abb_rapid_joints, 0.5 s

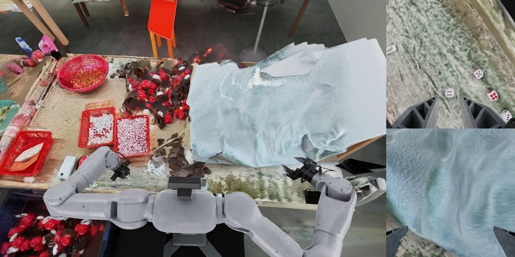R joints -5 40 -3 -97 60 10 63, 255 -508 302, 72 38 -58, 48 -88 2, 78. L joints 62 -2 -28 -99 6 -26 -60, 237 387 34, -15 -22 -97, -83 55 0, 19. Camera -102 -33 1264, 49 1 -87, 3 -100 0
T_ROB_R: MoveAbsJ [-4.5,40.2,-3.2,-97.3,60.4,9.7,62.8], vmax, fine, tool0;
T_ROB_R: g_MoveTo 78.4;
T_ROB_L: MoveAbsJ [62.4,-2.3,-28.4,-99.0,6.1,-25.5,-60.0], vmax, fine, tool0;
T_ROB_L: g_MoveTo 19.3;

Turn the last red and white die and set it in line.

T_ROB_L: MoveAbsJ [63.2,-3.2,-27.6,-99.1,7.3,-24.2,-58.5], vmax, fine, tool0;
T_ROB_L: g_MoveTo 19.7;
